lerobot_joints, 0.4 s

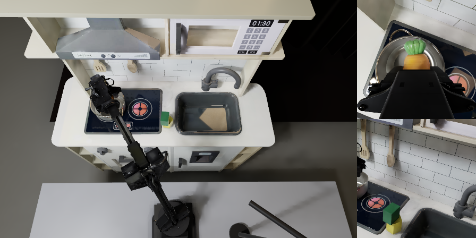R joints 29 23 -26 -3 73 10, 390 207 402, 32 12 -94, 33 -94 -1, 36. Camera 1 0 1051, 41 -4 -91, -5 -100 2
{"j1.pos": 29.1, "j2.pos": 23.0, "j3.pos": -25.9, "j4.pos": -3.1, "j5.pos": 73.2, "j6.pos": 10.4, "grip.pos": 70}

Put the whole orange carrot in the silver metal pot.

{"j1.pos": 30.6, "j2.pos": 24.9, "j3.pos": -22.3, "j4.pos": -3.5, "j5.pos": 67.9, "j6.pos": 11.7, "grip.pos": 57}
